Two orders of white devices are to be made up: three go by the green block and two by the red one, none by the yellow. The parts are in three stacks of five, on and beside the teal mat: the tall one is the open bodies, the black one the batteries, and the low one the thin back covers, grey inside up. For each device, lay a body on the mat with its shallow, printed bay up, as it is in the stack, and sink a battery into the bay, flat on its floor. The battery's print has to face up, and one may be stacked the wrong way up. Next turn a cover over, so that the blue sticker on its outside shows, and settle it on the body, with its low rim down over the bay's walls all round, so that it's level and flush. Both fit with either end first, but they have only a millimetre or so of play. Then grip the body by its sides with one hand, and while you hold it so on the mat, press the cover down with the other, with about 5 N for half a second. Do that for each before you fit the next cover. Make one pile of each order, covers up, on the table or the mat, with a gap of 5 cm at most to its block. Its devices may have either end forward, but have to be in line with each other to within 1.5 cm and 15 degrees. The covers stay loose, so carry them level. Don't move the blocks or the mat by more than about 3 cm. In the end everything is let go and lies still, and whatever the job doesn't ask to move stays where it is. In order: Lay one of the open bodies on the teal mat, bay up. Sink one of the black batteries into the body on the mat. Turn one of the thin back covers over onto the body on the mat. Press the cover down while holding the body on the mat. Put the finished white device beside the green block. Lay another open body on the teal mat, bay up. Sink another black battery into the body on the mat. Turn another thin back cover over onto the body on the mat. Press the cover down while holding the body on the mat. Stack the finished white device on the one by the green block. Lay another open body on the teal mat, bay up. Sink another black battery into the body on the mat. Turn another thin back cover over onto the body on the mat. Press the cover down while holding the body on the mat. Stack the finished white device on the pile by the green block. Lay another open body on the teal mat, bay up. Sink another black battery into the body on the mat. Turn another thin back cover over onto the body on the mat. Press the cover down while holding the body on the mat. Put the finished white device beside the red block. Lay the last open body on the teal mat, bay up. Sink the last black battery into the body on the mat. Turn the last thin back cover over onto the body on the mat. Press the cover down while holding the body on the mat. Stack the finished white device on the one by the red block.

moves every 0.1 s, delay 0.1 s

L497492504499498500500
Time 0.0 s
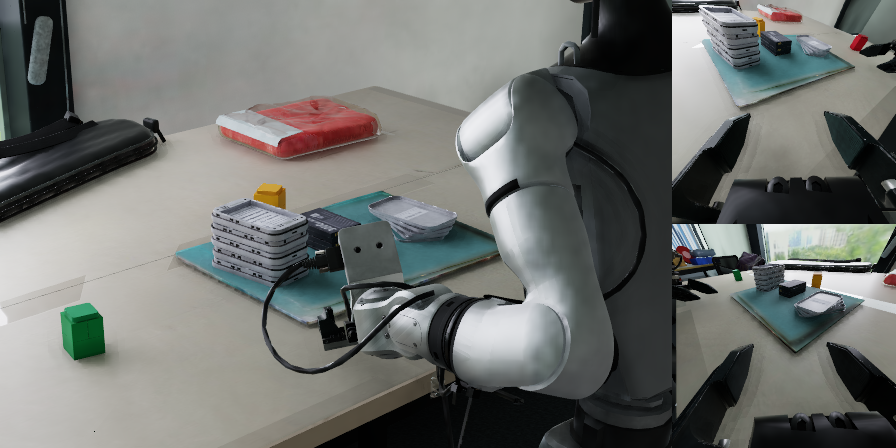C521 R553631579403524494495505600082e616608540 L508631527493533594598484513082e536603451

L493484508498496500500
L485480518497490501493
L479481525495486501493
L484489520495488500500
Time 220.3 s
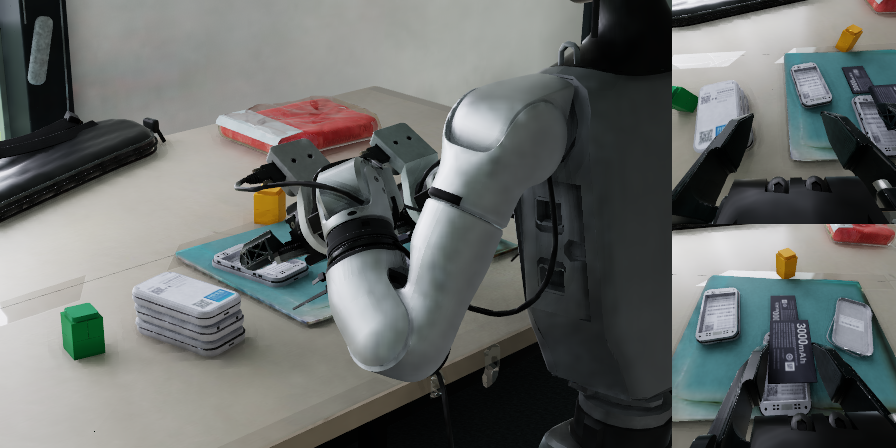C521 R508628568447558562574496567047e570617542 L482621540446554564576499565074e509611473

R503501494
R502504495
R502505496e503501499 Le501500500
R502506496
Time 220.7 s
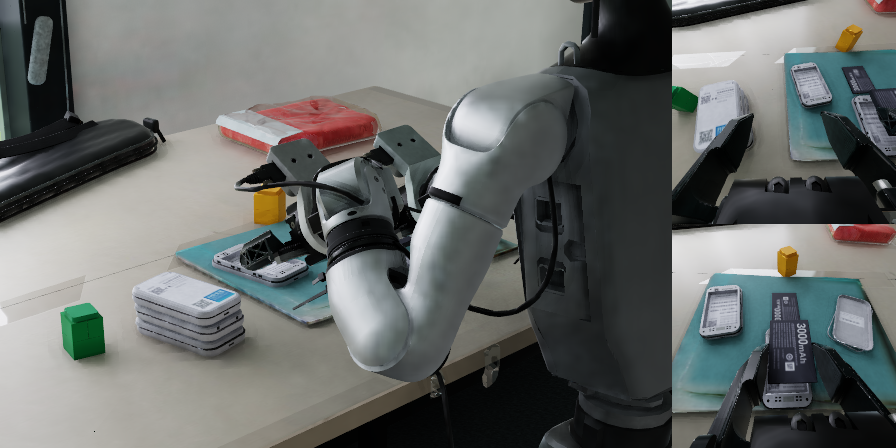C521 R509628566447559561574497567047e571617542 L482621540446554564576499565074e509611473

R502505497e503501500 Le500500500
R502506496
R503506495
R502506496e503501499 Le501500500
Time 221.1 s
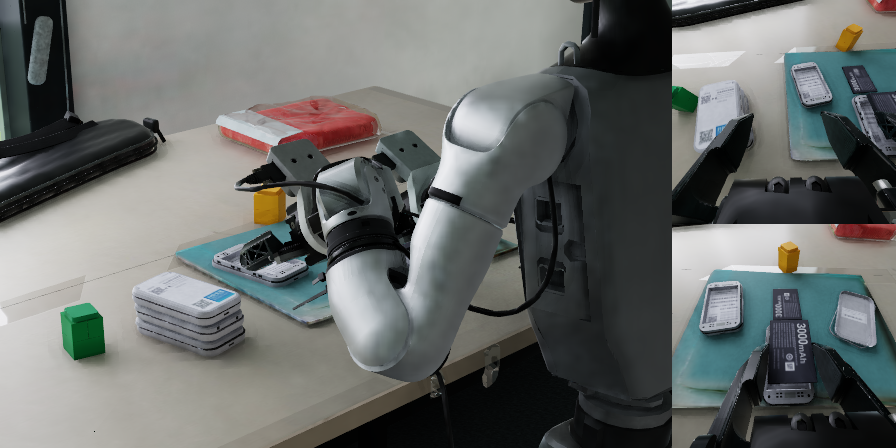C521 R509630565447559561574497567047e572618542 L482622540446555564576500565074e509611473

R502506496
R502505497
R502504498
R501503500
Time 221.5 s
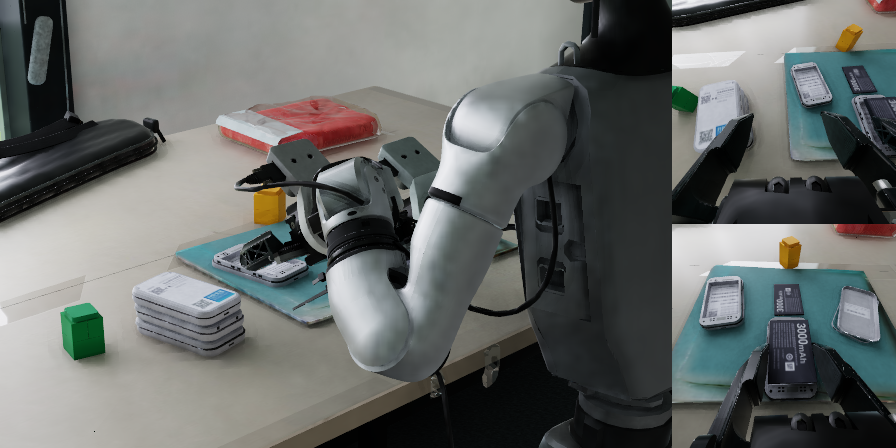C521 R510631564447559561574498567047e573618542 L482621540446555564576499565074e509611473

R501502500
R501502500
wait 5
R500503500501501499490
R500506501501502499490
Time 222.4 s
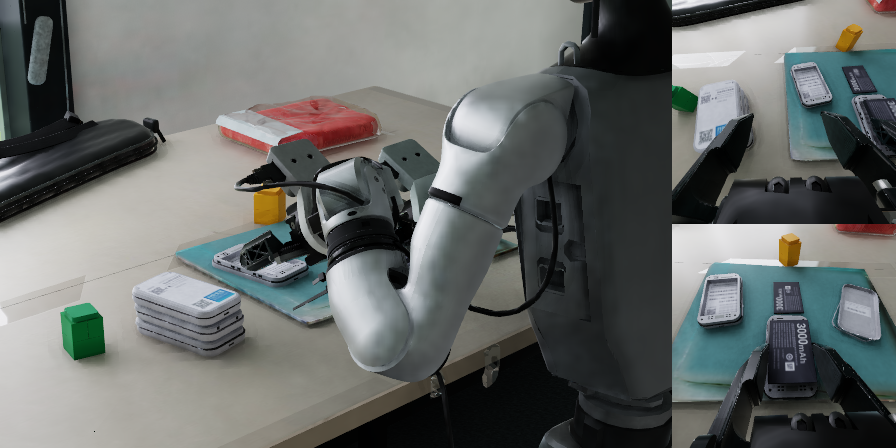C521 R510632564447559561574497567047e574618542 L482622540446555564576499565074e509611473

R500506501
R499504501
hold
Re499500501 Le500500499
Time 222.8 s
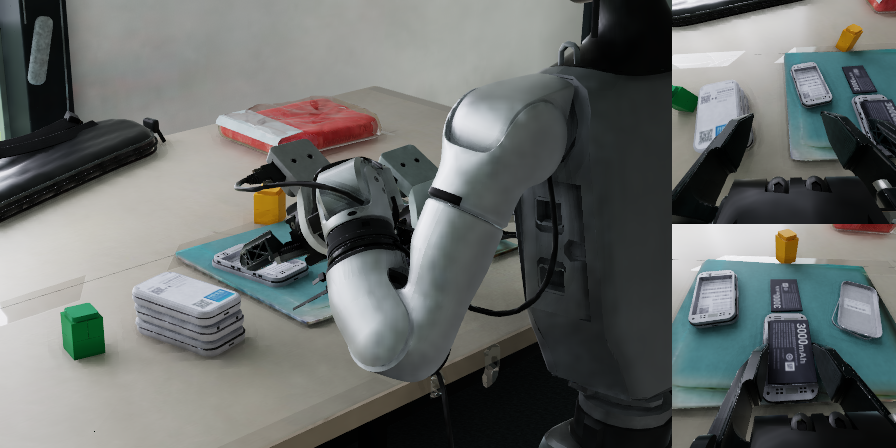C521 R510633565449559563576496565047e574618541 L482622540446555564576499565074e509611473

R499501499
R499501498
R499501498e498499502 Le500500499
R499501498
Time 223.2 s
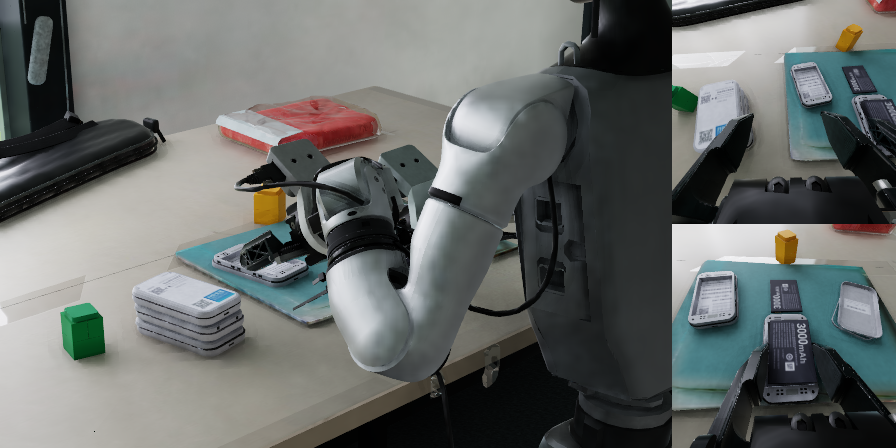C521 R510633565449559563576496565047e574618541 L482621540446555564576499565074e509611473

R498501498
R498501498
R499501499498500501490
R500501500497500502490
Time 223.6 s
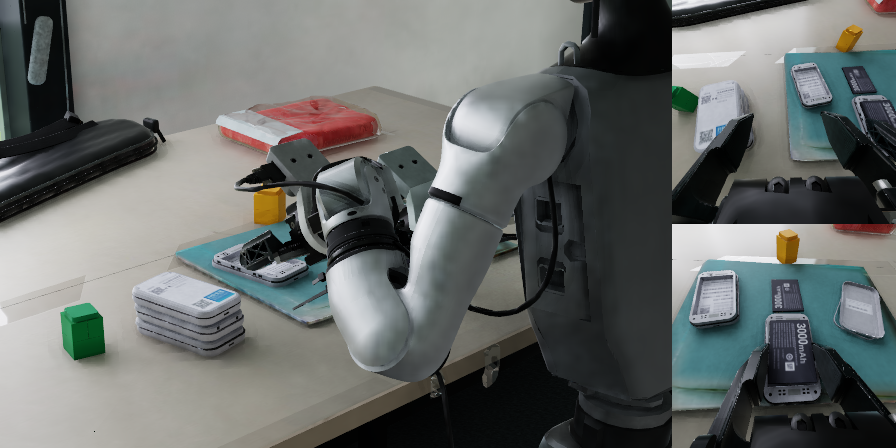C521 R509633564449559563576496565047e574618542 L482621540446554564576499565074e509611473

R501501500497500503490
R501501500498500502490e503502494
Re501501494
hold
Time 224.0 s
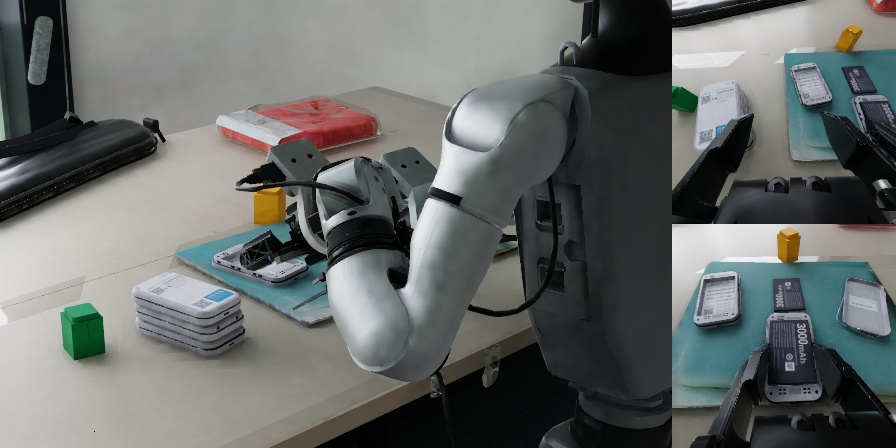C521 R509634564447559561576500565047e574618541 L482621540446554564576499565074e509611473

hold
hold
R501501500500500500514e501500502 Le500500499
R501500500500500500511
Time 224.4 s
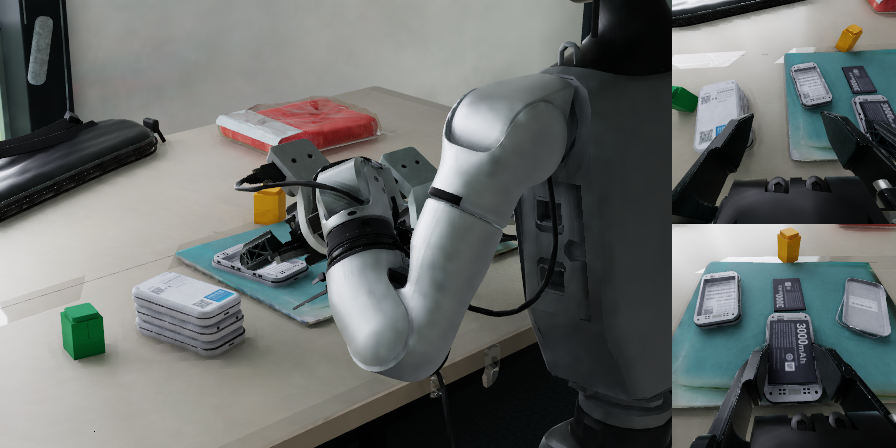C521 R509634564447559561575500566049e574618541 L482621540446554564576499565074e509611473

R500500500499500500507
R500498499
R499498499e499499502 Le501500500
R499496499
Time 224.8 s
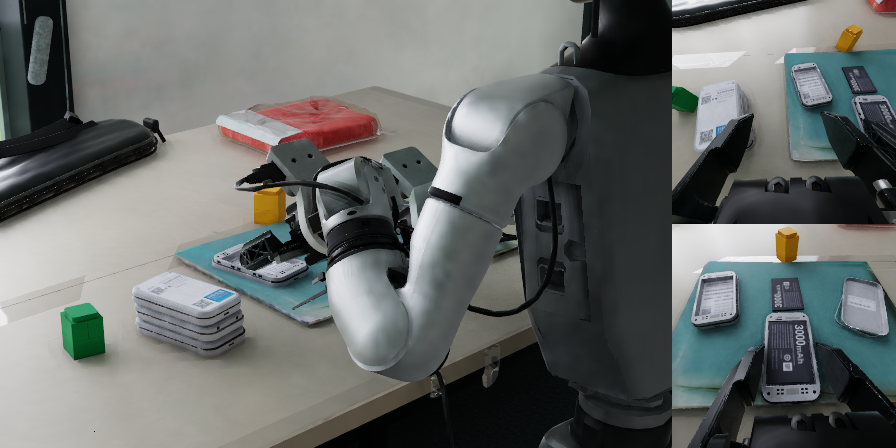C521 R510634564448559561576500565057e574618541 L482621540446554564576500565074e509611473

R499491500
R499491501e497499503 Le501500500
R498488501
R500483508501502501500
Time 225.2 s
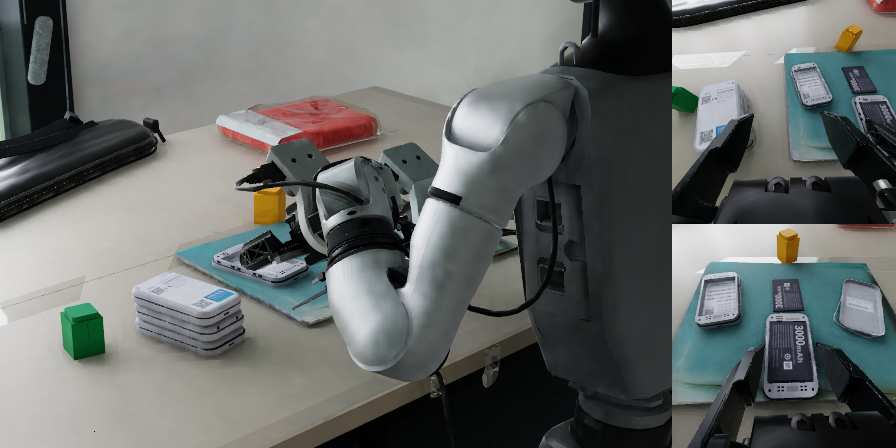C521 R510632564448560561575499566057e574618541 L482621540446554564576500565074e509611473

R503477515501504501500
R507482527500507501515
R510490536500510501515
R510495537500510501508e496498503
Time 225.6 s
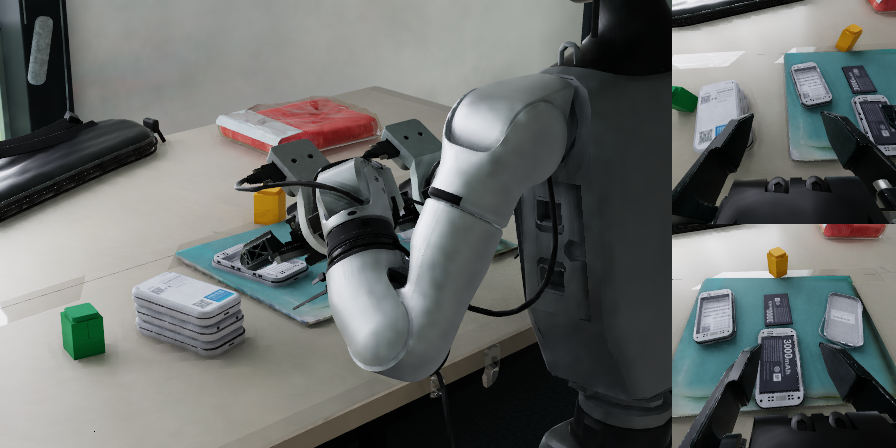C521 R511627568450559563578499563064e571617543 L482621540446555564576500565074e509611473

R510496539500511501500e495498502
R512497542501512500500
R513498544501512499500
R508498529501508500500
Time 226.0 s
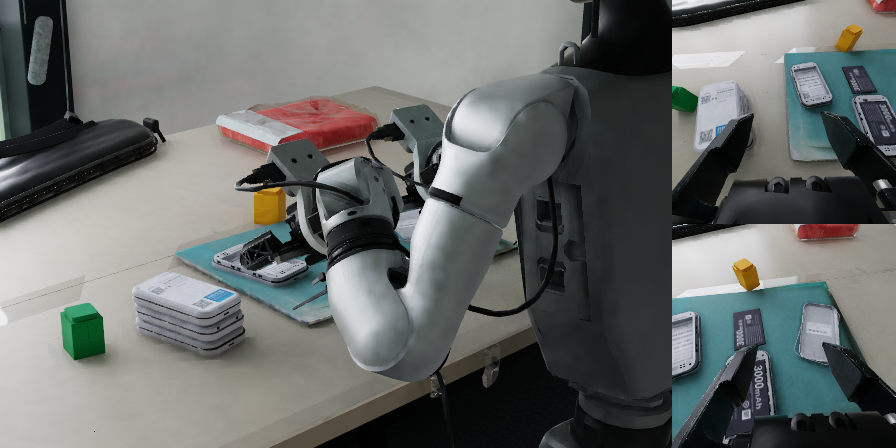C521 R515626583459560569586500551072e570616545 L482621540446555564576500565074e509611473

R507499524501507501500
R506499523501507502500
R506497525501507502500
R505497522501507502500e495497504
